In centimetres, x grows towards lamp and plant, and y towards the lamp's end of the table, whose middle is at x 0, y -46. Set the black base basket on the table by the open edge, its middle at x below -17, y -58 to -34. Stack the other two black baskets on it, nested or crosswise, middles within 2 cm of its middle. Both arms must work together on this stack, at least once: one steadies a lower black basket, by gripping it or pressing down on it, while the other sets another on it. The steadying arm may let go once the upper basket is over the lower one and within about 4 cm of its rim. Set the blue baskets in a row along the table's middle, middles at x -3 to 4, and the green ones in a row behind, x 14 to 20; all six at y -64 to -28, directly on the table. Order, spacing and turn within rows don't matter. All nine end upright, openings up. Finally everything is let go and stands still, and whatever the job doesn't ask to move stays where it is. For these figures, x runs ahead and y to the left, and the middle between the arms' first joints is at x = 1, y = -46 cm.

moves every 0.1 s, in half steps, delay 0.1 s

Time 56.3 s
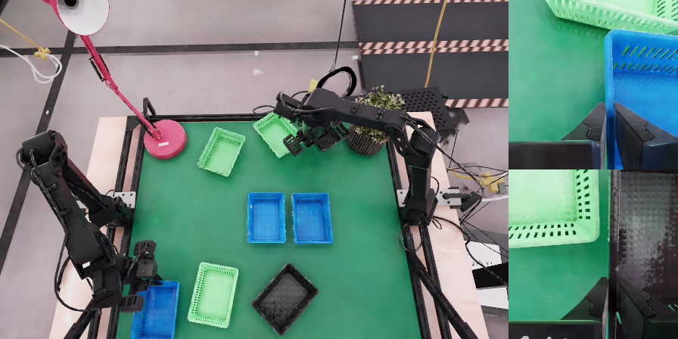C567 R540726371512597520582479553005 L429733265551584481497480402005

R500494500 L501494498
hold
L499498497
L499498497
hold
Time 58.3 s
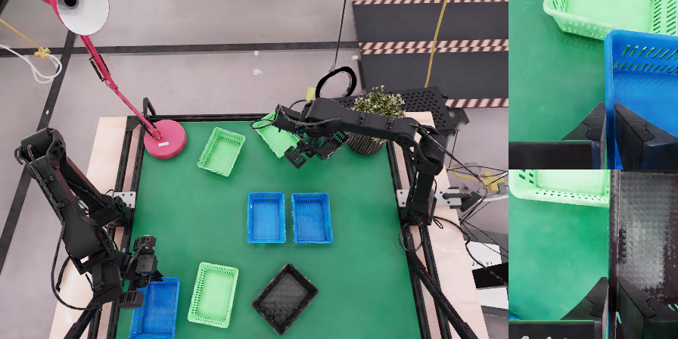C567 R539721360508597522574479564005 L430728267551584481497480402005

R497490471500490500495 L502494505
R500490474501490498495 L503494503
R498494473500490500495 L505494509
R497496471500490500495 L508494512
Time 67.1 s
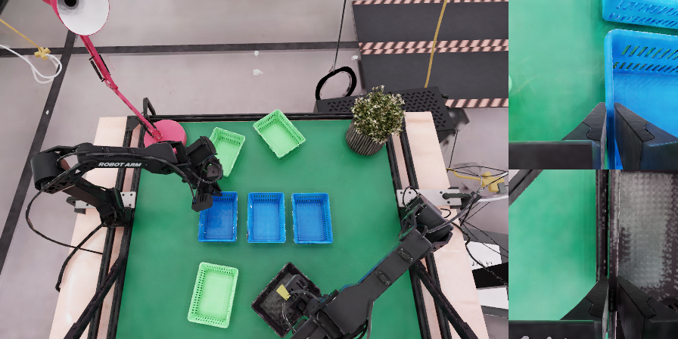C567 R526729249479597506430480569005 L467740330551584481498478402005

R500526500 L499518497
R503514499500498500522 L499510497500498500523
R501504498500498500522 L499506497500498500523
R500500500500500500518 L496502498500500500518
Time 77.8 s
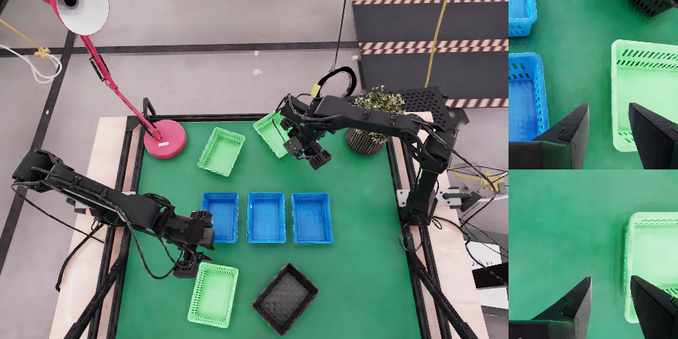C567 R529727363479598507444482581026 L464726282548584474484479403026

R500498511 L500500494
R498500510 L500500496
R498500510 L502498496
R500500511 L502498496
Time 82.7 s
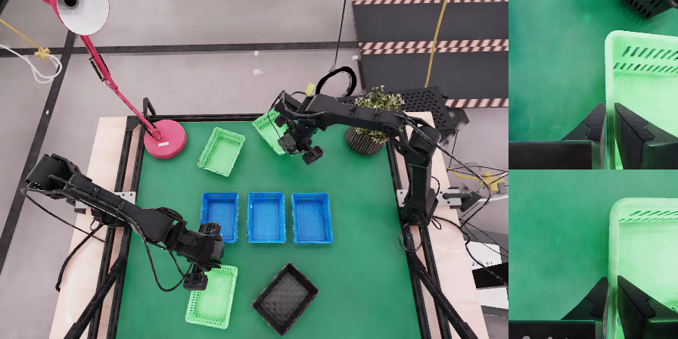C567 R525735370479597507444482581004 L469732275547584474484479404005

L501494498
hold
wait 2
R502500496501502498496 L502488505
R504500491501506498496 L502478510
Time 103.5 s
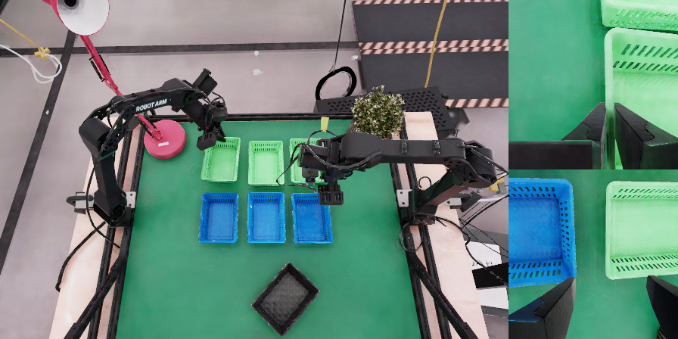C567 R543717335489598519502481598049 L469738377551583478494477403005

L496522494500494500496
L496524494
L499512497500498500523
L500504500500498500523
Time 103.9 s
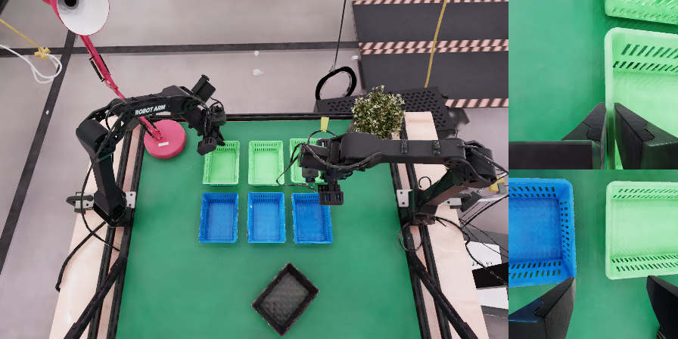C567 R543717335489598519502481598049 L468741376551583480498478403008

L499500502500500500518
L499496502
L497486503
L493478506
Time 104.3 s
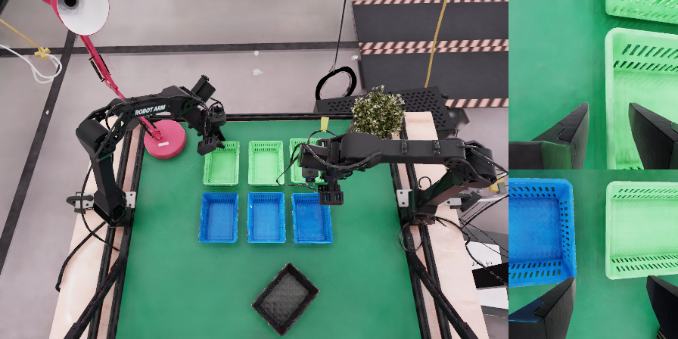C567 R543717335489598519502481598049 L468741376551583480499477403026

L491474507
L491474507
L491474505
L491470507
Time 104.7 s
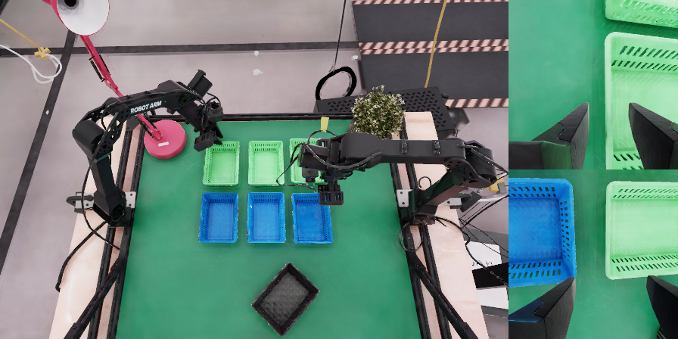C567 R543717335489598519502481598049 L466736377551583480499477403026

L491470507
L491470507
L491472507
L491474507
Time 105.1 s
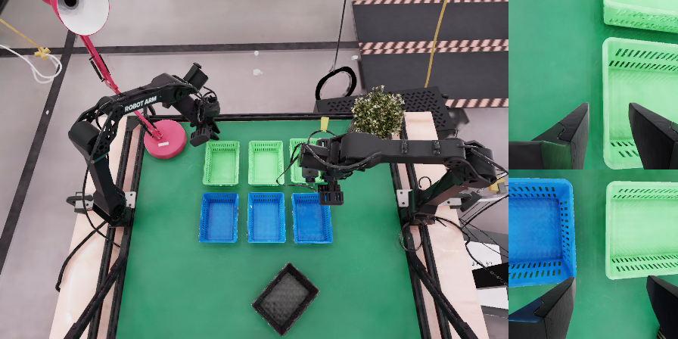C567 R543717335489598519502481598049 L464731378551583480499477403026

L490474502501500498523
L487474499501500498523
L488472497500500500514
L488472497
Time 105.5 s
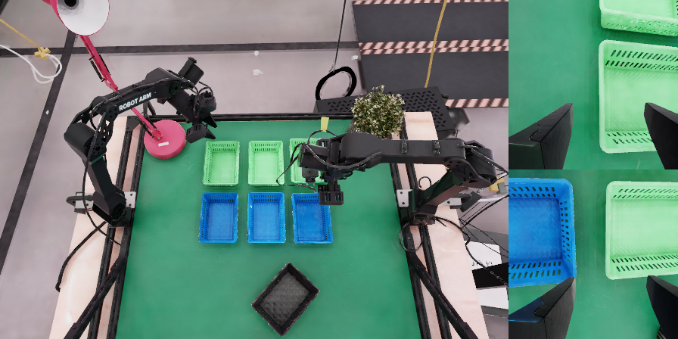C567 R543717335489598519502481598049 L462726379552583480499477403048

L488470497
L487472499
L487472499
L492478499
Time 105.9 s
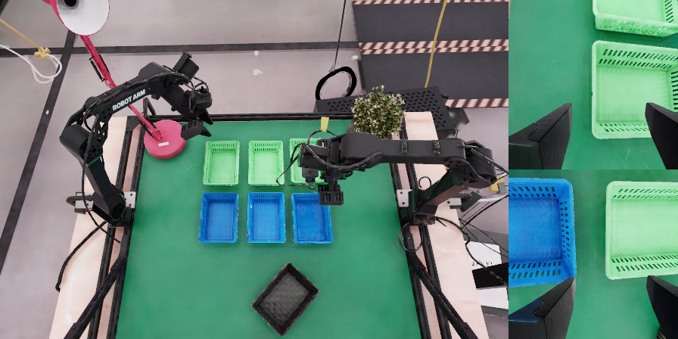C567 R543717335489598519502481598049 L459719378551583480499477403049

L496488498
hold
hold
hold
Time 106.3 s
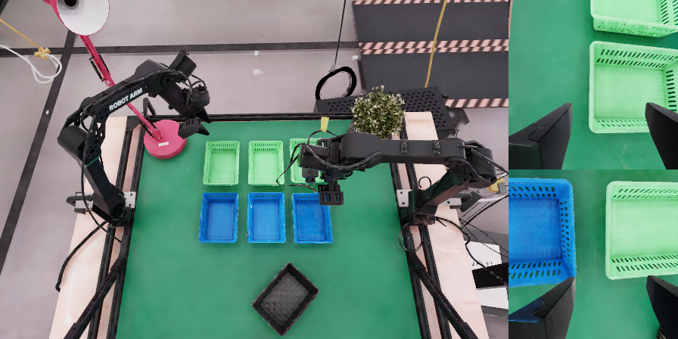C567 R543717335489598519502481598049 L459718378552583480499477403049

hold
hold
hold
hold
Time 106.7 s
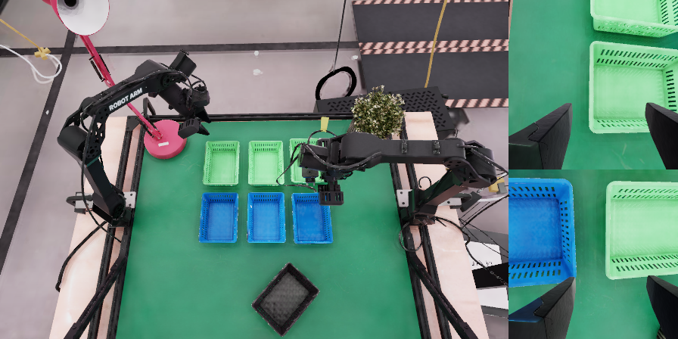C567 R543717335489598519502481598049 L459718378552583480499477403049

hold
hold
hold
hold
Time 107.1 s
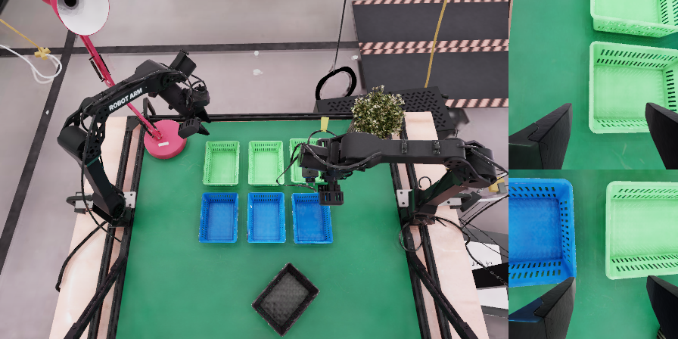C567 R543717335489598519502481598049 L459718378552583480499477403049

hold
hold
hold
hold
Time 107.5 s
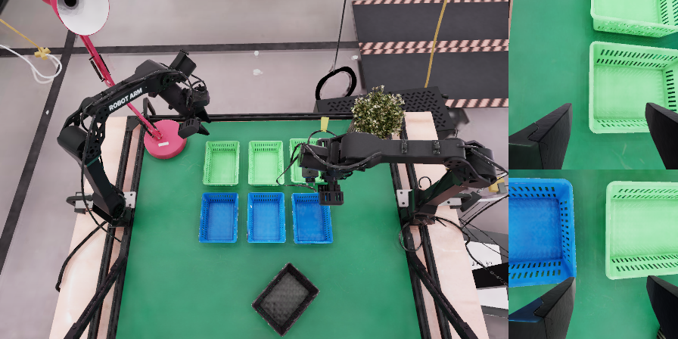C567 R543717335489598519502481598049 L459718378552583480499477403049

done
